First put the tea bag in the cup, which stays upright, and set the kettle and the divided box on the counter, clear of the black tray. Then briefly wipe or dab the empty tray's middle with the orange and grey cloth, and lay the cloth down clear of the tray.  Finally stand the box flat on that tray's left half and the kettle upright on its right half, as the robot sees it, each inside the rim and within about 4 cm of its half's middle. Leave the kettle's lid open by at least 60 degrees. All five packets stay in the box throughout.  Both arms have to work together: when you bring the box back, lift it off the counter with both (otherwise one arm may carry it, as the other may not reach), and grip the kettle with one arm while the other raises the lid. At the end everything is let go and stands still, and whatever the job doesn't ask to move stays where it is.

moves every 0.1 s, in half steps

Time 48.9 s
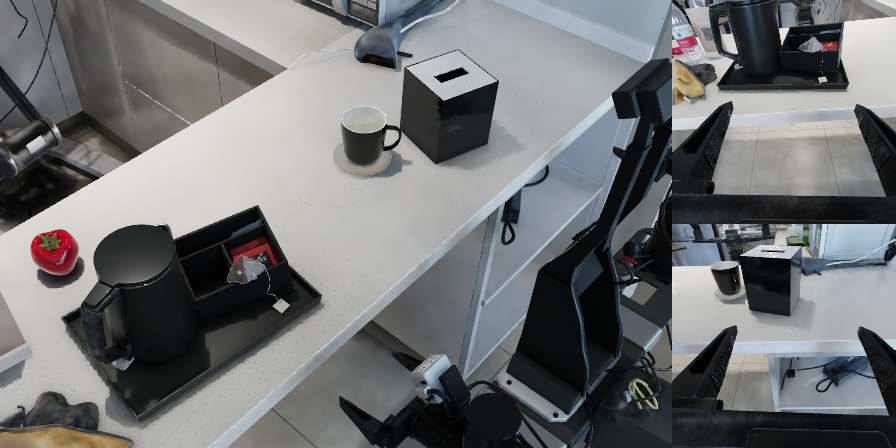C545 R626701501428503570570505572101 L510704382428508569569511571101

R496492501500498500500 L500482508485504502461
R492486500499496498500 L498466514470508502461
R494490500 L493458519463510500476
R496496499 L491462523461512499494
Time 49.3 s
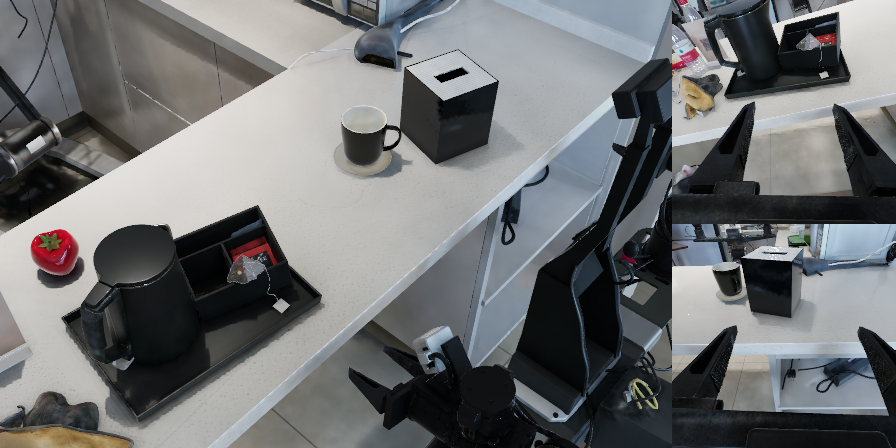C545 R625699501428504569569505572101 L510697385432518571573528563064

L488462528461514499500
L482462528461514497500
L477466531463514498500
L477470537463518498500
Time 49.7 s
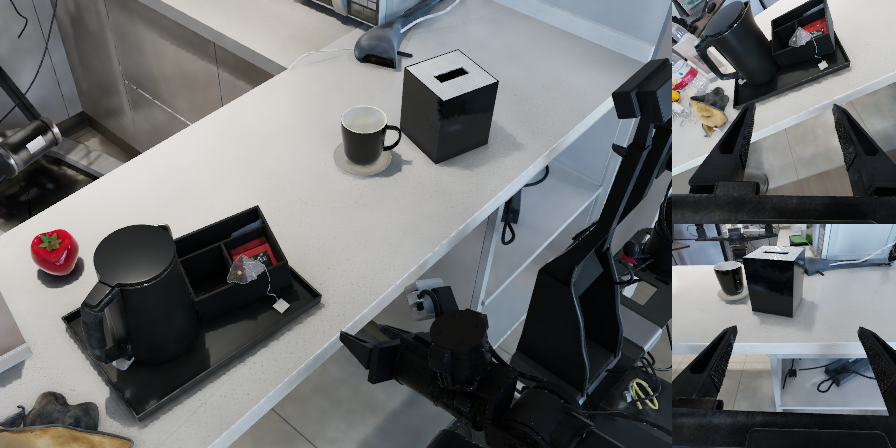C545 R625699501427504568569505573101 L507689390439534571577544545064

L471474542463520498500
L466476545463522498500
L456482544466518496500
L455486548466520496500
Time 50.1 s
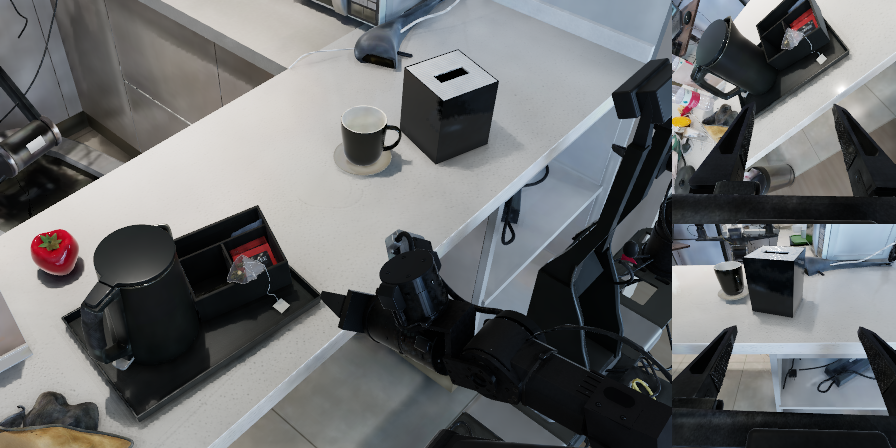C545 R625699501427504568569505573101 L502683397448548570581554523064

L454492551466522495500
L451498555468524495500
L448506558471526494500
L446512557471528494500
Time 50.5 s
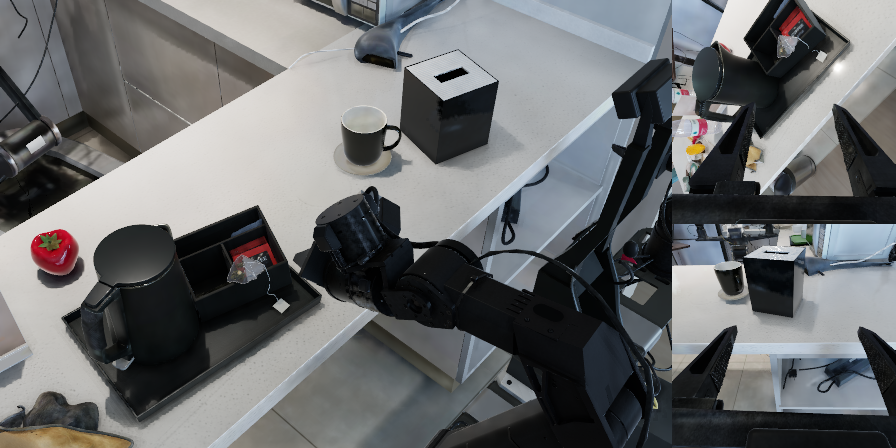C545 R625699501427504568568505573101 L493681409461564567581558492064

L442522556473528492500
L441526554473526492500
L442536550476526491500
L446538551480526490500
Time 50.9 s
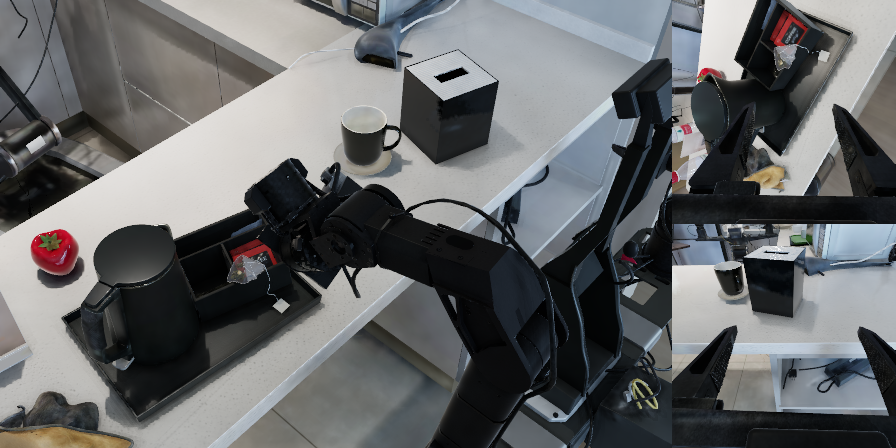C545 R625699501427504568568505573101 L484683418474574563578554469064

L447546547482524491500
L447550547482526491500
L451556542484526491500
L453562541486524490500
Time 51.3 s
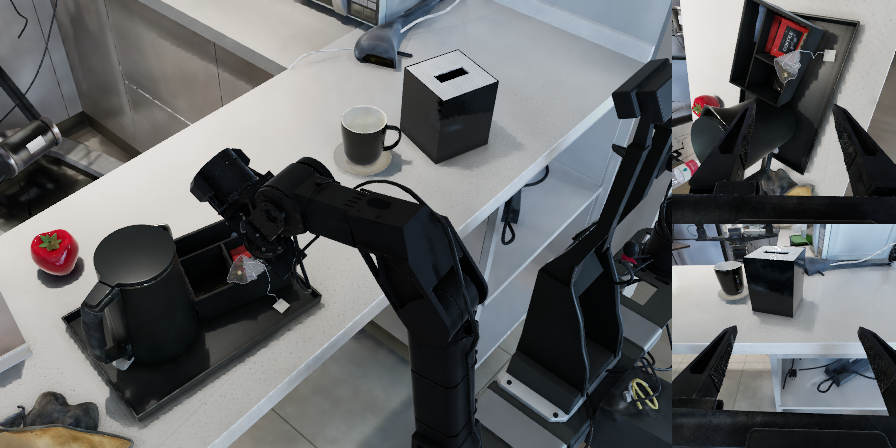C545 R625699501427504568568505573101 L474692428490581557569547446064

L456566537486524490500
L459566536488524490500
L473548521492514491500
L479544515495510490500
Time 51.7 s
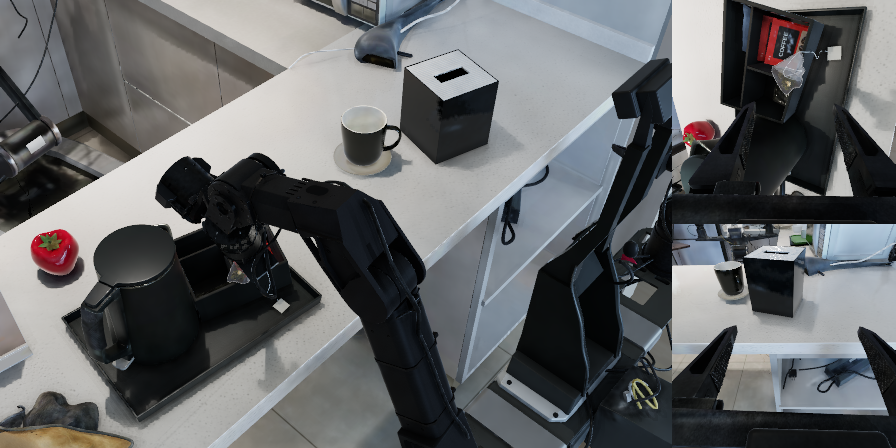C545 R625699501427504568568505573101 L468702434501585553562541433064

L480540513496514493500
L477538514495512495500
L485534508495506495500
L490528507497506495500
